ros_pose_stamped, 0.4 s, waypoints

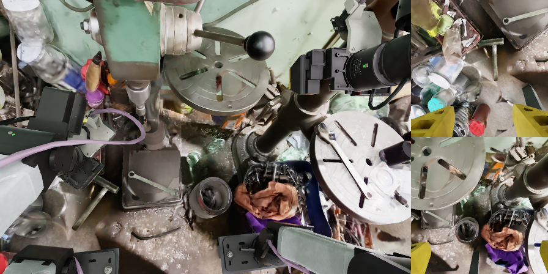R 271 -263 699, 47 -1 -88, 1 -100 2, 94. L 219 196 461, 29 6 -95, -60 -77 -23, 49. Camera 21 39 1013, 41 -21 -89, -10 -98 19
right_pose: {position: {x: 0.2707, y: -0.2631, z: 0.6991}, orientation: {x: 0.970, y: 0.005, z: 0.242, w: 0.007}}
right_gripper: {position: 0.0944}
left_pose: {position: {x: 0.2188, y: 0.1963, z: 0.4614}, orientation: {x: -0.931, y: 0.333, z: -0.128, w: 0.077}}
left_gripper: {position: 0.0487}

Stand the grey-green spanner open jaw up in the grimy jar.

left_pose: {position: {x: 0.1817, y: 0.1465, z: 0.3571}, orientation: {x: -0.837, y: 0.528, z: -0.064, w: 0.126}}
left_gripper: {position: 0.0482}
